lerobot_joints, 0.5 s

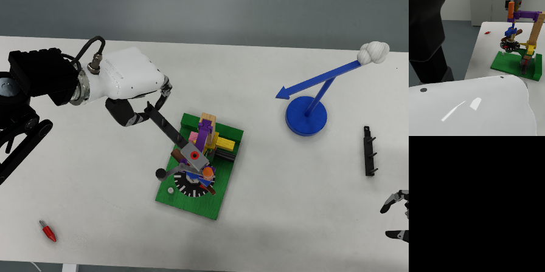R joints 41 -97 21 104 -57 12 37, 285 -295 226, -16 89 -42, 99 16 -3, 30, tips -42 129 184, -42 178 195, -48 131 147, -67 136 137, -87 143 129. L joints -99 44 -9 -78 79 -39 -12, 433 108 299, -25 -28 -93, 74 -68 1, 15, tips 18 115 195, 17 167 199, 28 130 154, 49 134 148, 71 139 144. Camera 195 9 956, 30 2 -96, 6 -100 0
{"right_j1.pos": 41.0, "right_j2.pos": -97.5, "right_j3.pos": 20.7, "right_j4.pos": 103.9, "right_j5.pos": -57.5, "right_j6.pos": 12.4, "right_j7.pos": 36.6, "right_grip.pos": 32, "right_thumb_x.pos": -42.1, "right_thumb_y.pos": 128.5, "right_thumb_z.pos": 184.0, "right_index_x.pos": -42.0, "right_index_y.pos": 177.5, "right_index_z.pos": 195.4, "right_middle_x.pos": -47.6, "right_middle_y.pos": 131.2, "right_middle_z.pos": 147.2, "right_ring_x.pos": -67.4, "right_ring_y.pos": 135.6, "right_ring_z.pos": 137.1, "right_little_x.pos": -87.3, "right_little_y.pos": 143.1, "right_little_z.pos": 129.5, "left_j1.pos": -99.0, "left_j2.pos": 44.1, "left_j3.pos": -9.1, "left_j4.pos": -78.3, "left_j5.pos": 79.1, "left_j6.pos": -39.3, "left_j7.pos": -12.0, "left_grip.pos": 15, "left_thumb_x.pos": 17.8, "left_thumb_y.pos": 115.0, "left_thumb_z.pos": 195.3, "left_index_x.pos": 16.6, "left_index_y.pos": 167.4, "left_index_z.pos": 198.9, "left_middle_x.pos": 27.6, "left_middle_y.pos": 129.6, "left_middle_z.pos": 154.0, "left_ring_x.pos": 49.1, "left_ring_y.pos": 133.6, "left_ring_z.pos": 148.4, "left_little_x.pos": 70.7, "left_little_y.pos": 138.8, "left_little_z.pos": 144.4}

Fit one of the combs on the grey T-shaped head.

{"right_j1.pos": 41.0, "right_j2.pos": -97.5, "right_j3.pos": 20.7, "right_j4.pos": 103.9, "right_j5.pos": -57.5, "right_j6.pos": 12.4, "right_j7.pos": 36.6, "right_grip.pos": 38, "right_thumb_x.pos": -42.1, "right_thumb_y.pos": 128.5, "right_thumb_z.pos": 184.0, "right_index_x.pos": -42.2, "right_index_y.pos": 176.7, "right_index_z.pos": 195.4, "right_middle_x.pos": -47.6, "right_middle_y.pos": 131.2, "right_middle_z.pos": 147.2, "right_ring_x.pos": -67.4, "right_ring_y.pos": 135.6, "right_ring_z.pos": 137.1, "right_little_x.pos": -87.3, "right_little_y.pos": 143.1, "right_little_z.pos": 129.5, "left_j1.pos": -99.0, "left_j2.pos": 44.2, "left_j3.pos": -9.1, "left_j4.pos": -78.6, "left_j5.pos": 78.8, "left_j6.pos": -39.3, "left_j7.pos": -12.0, "left_grip.pos": 30, "left_thumb_x.pos": 17.7, "left_thumb_y.pos": 112.8, "left_thumb_z.pos": 195.6, "left_index_x.pos": 16.6, "left_index_y.pos": 170.4, "left_index_z.pos": 199.3, "left_middle_x.pos": 27.6, "left_middle_y.pos": 129.6, "left_middle_z.pos": 153.9, "left_ring_x.pos": 49.1, "left_ring_y.pos": 133.6, "left_ring_z.pos": 148.4, "left_little_x.pos": 70.7, "left_little_y.pos": 138.8, "left_little_z.pos": 144.4}
